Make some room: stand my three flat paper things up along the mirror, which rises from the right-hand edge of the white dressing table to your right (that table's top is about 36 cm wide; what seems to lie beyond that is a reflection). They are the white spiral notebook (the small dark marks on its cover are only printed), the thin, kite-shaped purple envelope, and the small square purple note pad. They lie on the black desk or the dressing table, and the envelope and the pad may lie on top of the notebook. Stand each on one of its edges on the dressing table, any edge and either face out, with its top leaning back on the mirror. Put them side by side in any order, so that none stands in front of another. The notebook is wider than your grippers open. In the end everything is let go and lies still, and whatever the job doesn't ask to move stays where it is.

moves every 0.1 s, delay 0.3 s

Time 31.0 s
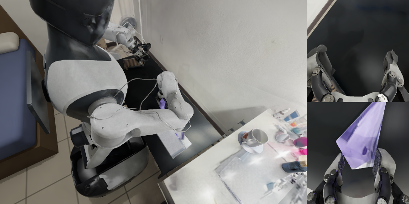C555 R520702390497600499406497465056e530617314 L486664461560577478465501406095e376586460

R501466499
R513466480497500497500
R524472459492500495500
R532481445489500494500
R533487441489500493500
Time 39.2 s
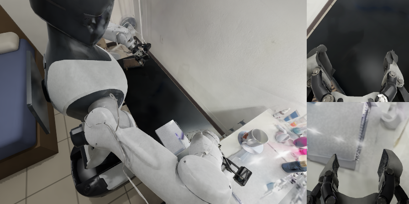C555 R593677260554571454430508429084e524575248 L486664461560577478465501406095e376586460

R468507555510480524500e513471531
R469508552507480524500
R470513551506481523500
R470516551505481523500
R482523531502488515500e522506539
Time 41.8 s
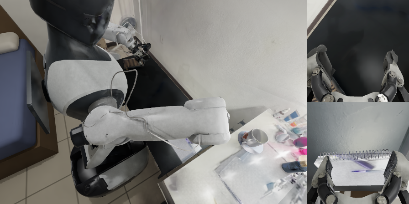C555 R576693321500600500545500411102e536571286 L486664461560577478465501406095e376586460

R493514496
R491506494
R488503492
R488500489499503500500
R488500488499506500500
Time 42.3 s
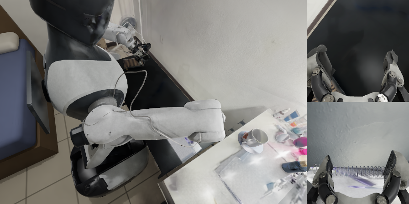C555 R576703322500600501553500415100e538579289 L486664461560577478465501406095e376586460

R485501486500509501500e498499479
R484501485500511501500e498499476
R481500485501513501500
R478500484500514501500
R475500484500514501500
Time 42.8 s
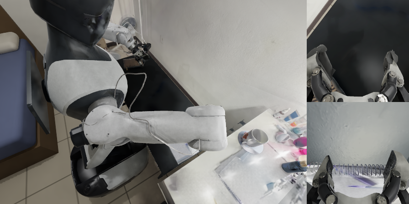C555 R571704317501600500545499411100e538577283 L486664461560577478465501406095e376586460

R474500485500514501500
R474500486500514501500
R473501488500514501500e491506469
R472501491500513501500e491508469
R470500495501512502500
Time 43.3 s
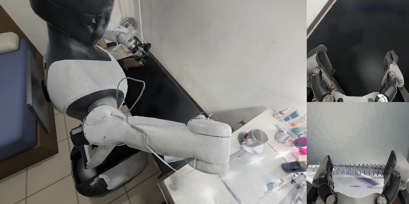C555 R561704309501600500520500402100e535576271 L486664461560577478465501406095e376586460

R470500500501507502500
R473500505
R483500505
R492500502
R497500500
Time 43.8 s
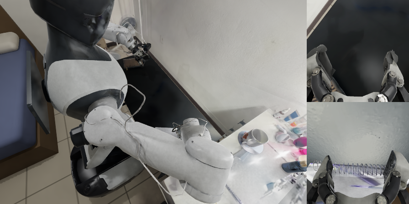C555 R549704306501600500502500400100e532579260 L486664461560577478465501406095e376586460

R497500500
R497500500
R497500500
hold
hold
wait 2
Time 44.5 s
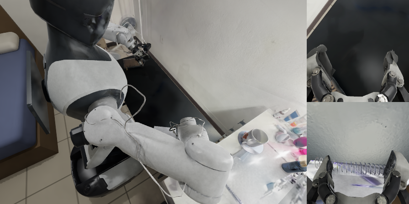C555 R546704307500600500502500400100e532579259 L486664461560577478465501406095e376586460

R494500503
R488500507500498500500
R482501510500496500500
R480501511500496500500
R478500511500496501500
R479500511500495501500e505496513
R480500511500495500500e505495515
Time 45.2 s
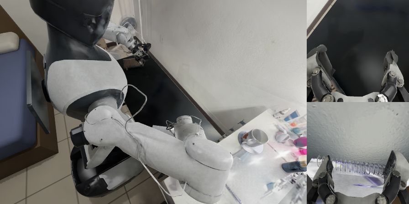C555 R541704310501600500504500400100e532580260 L486664461560577478465501406095e376586460

R480500510500496500500
R479501510500497501500
R479501510500496501500
R480501508
R481500507e504497515
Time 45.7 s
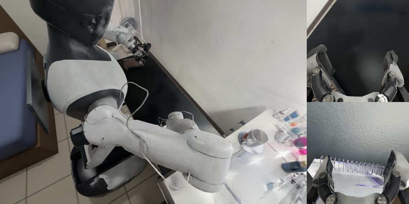C555 R531704315501600500511500401100e534579265 L486664461560577478465501406095e376586460

R488500504e503496513
R497500501
hold
hold
R507495499
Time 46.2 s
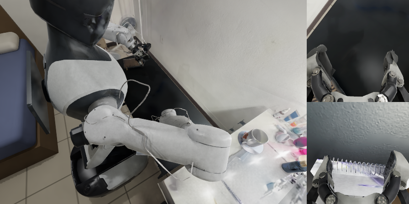C555 R523704319500600500514500401100e536579269 L486664461560577478465501406095e376586460

R513491499
R515477499
R513465498
R502466483511502504500e469472452
R493473466520504510500e448480423
R486479452523507514500
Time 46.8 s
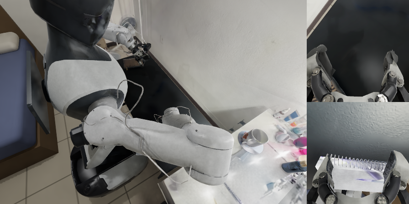C555 R526697318499600499514500401100e532575265 L486664461560577478465501406095e376586460

R487481453525508514500
R482483451527510509505e457465482
R477485448527514503505e467470491
R463490461526518495500e477481495
R455495473524523488500
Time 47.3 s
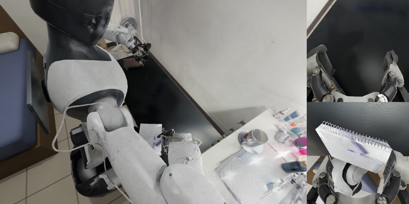C555 R519685302480591537504538408100e513564241 L486664461560577478465501406095e376586460

R446496483522524488500
R447496488522523488500e524551490
R445496488523523488500
R438494485528526486500e503605473
R435491485530528486500e479611467
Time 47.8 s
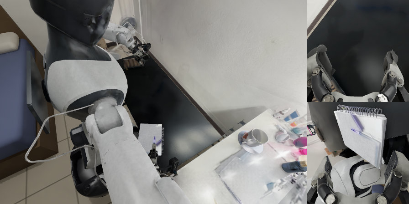C555 R503681290511565575491576435104e504562236 L486664461560577478465501406095e376586460

R434489487530528488500e456605464
R446487486525524492500e446575468
R463489487517518496500e454544477
R480492485508512497500e465519484
R489494484503509498500e475505489
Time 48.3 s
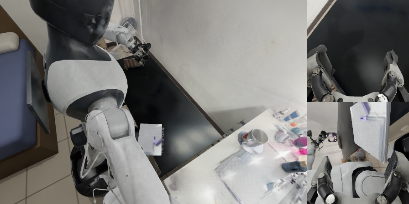C555 R486681288538537584496592461104e506589229 L486664461560577478465501406095e376586460

R493497486500505499500e486500493
R496501493
hold
hold
hold
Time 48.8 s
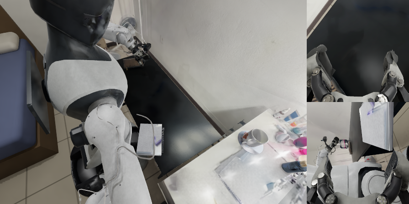C555 R479678285550527582494596472104e495599223 L486664461560577478465501406095e376586460

R500513500
R501526502
R505533503
R506534503
R507532506
R508529508501501498500e471520499
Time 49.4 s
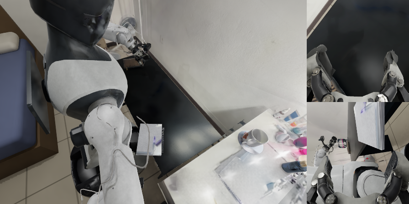C555 R478684285549528582493596472104e491601222 L486664461560577478465501406095e376586460

R511518513503500498500e480516501
R514510517503501497500
R515506519503500497494
R513505519503500498494
R513504519503500498494
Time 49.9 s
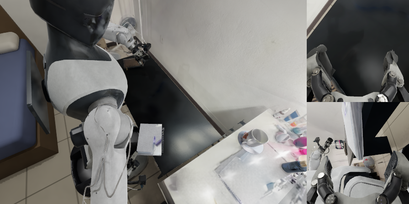C555 R482699290550525583495596474104e476610220 L486664461560577478465501406095e376586460

R512504520503500498500
R512503518503500498491
R511502516502500498492
R506497510501500498477
R502492505501500499481
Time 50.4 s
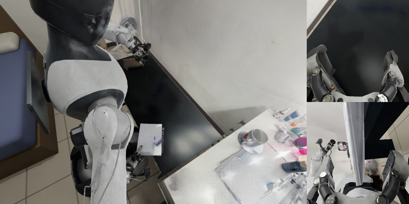C555 R488701299551519584498598480096e474616222 L486664461560577478465501406095e376586460

R500491502500500500471
R500491501500500500480
R500490502500500500470
R500490502500500500479
R500490502500499500471
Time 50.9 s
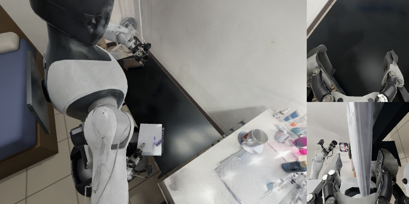C555 R490699303552517584499598481060e475616222 L486664461560577478465501406095e376586460

R500490502500499500480
R500489503501500500470
R499489503501500500476
R499493502500499499476e509497501
R500496502501499499476e507499501
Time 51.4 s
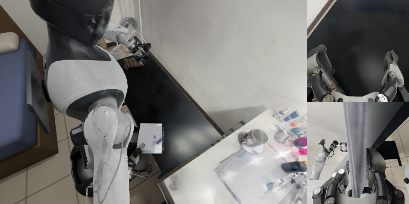C555 R490695303552517584499598480024e478613221 L486664461560577478465501406095e376586460

R500497503
R501498502
R500498501
hold
hold
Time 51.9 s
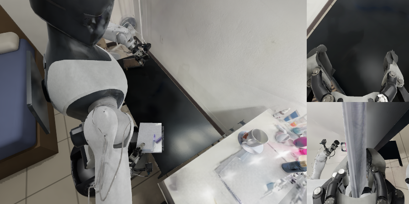C555 R490693304552517584499598481024e480612221 L486664461560577478465501406095e376586460

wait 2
R508488503
R516476506
R522469508
R522466508499499500490
R528466505494498499490
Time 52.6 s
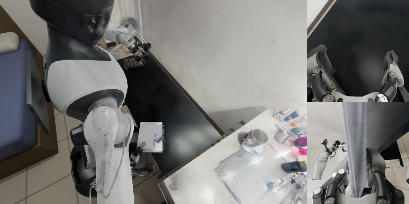C555 R492689304552516584499598481024e485609223 L486664461560577478465501406095e376586460

R533467502491496498490
R538469498487494497490
R541473493482493497490
R544473492481492496490
R545472491481492495490
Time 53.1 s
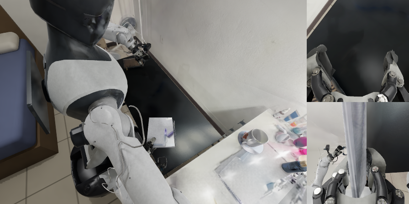C555 R508673306551523583502596472024e513591236 L486664461560577478465501406095e376586460

R547473489481493494490e499432566
R548474488481494493490e465424524
R550475486482494493490
R557472483483495493490e445438495
R564471478482495492490e456453509
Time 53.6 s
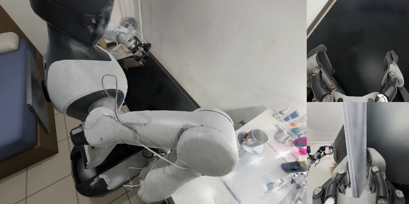C555 R530661301543548577512581443024e528559271 L486664461560577478465501406095e376586460

R566473475481495492490e472468521
R562478475482494492490
R554486476484494494490
R552491473484495495490e504501509
R552493472485495495490e504503498
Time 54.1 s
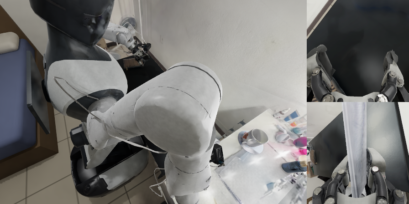C555 R555651291541566563524559423024e512537275 L486664461560577478465501406095e376586460

R553492472486496494490
R553494472486496494490
R552496471486496496490e509511484
R553496470486496496490e507512475
R554491472488496494490
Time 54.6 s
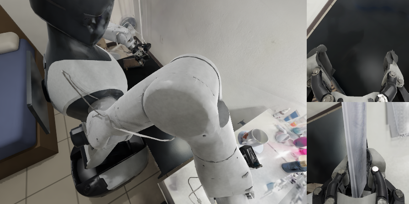C555 R580647278541578547535534413024e514538281 L486664461560577478465501406095e376586460

R554492473487496494490
R552495471486496495490e515522485
R553495470486496495490e514525480
R554493472487496494490
R554493472487496494490
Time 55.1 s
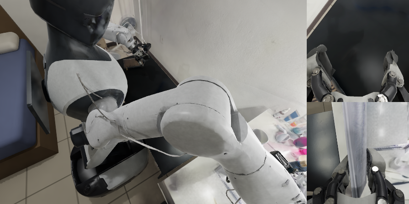C555 R604646263543586530544509411024e521547275 L486664461560577478465501406095e376586460

R540503474490498496490
R529512477494499497490e513536483
R518518482e508533481
R515516485
R509508492
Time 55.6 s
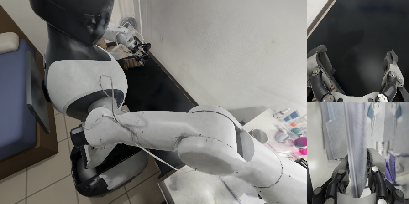C555 R626647249546587514550487414024e530561270 L486664461560577478465501406095e376586460

R505501496
R505496500
R504496500
R504496500
R504496500
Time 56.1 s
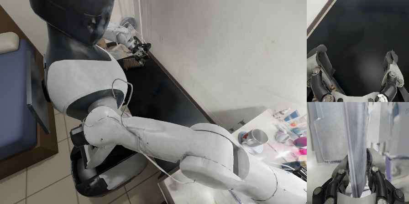C555 R630653244547588513550486414024e532571265 L486664461560577478465501406095e376586460

R503497500
hold
hold
hold
hold
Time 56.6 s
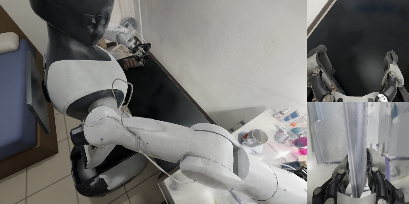C555 R631652244548587513550486414023e532571265 L486664461560577478465501406095e376586460

R500502500
R500505500
R500508500
R500509499
R500508499
R500507500
R500508500e499505493
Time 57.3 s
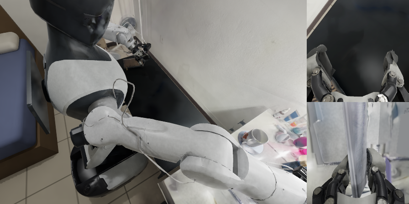C555 R631654244548587513549486414023e532572265 L486664461560577478465501406095e376586460

R499509500e498506492
R500507501
R500500500
R500500500
hold
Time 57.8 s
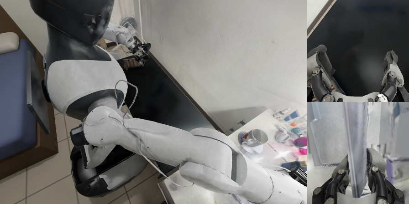C555 R631657244548587513549486414024e532574263 L486664461560577478465501406095e376586460

hold
R500501500500500500514
hold
hold
R498502499500500500493
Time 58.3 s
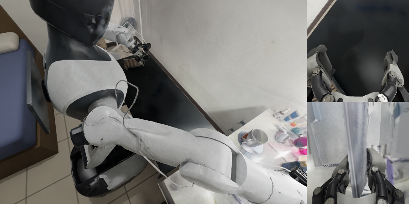C555 R631657244548587513549486414024e532575263 L486664461560577478465501406095e376586460

R499501499500500500491
R498502499500500501494
hold
hold
hold
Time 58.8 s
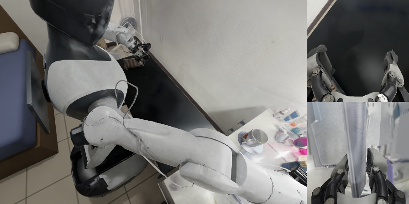C555 R631657244548587513549486414028e532575263 L486664461560577478465501406095e376586460

hold
R502499496499500499505
R505498491498500499505
R507497485497500499508
R508498483496500498505
R508498483496500498506
R507498483496500498500
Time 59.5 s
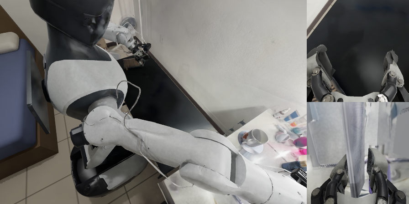C555 R632657243549586513549485414031e533576263 L486664461560577478465501406095e376586460

R506497482496501498505e499514492
R505497483497500498500
R501493489
R494492492
R492489494
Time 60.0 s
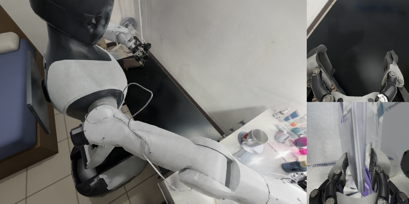C555 R636655233552585506549477416041e533582261 L486664461560577478465501406095e376586460

R491489495
R490489494
R489489495
R486487494
R484486493e483476486
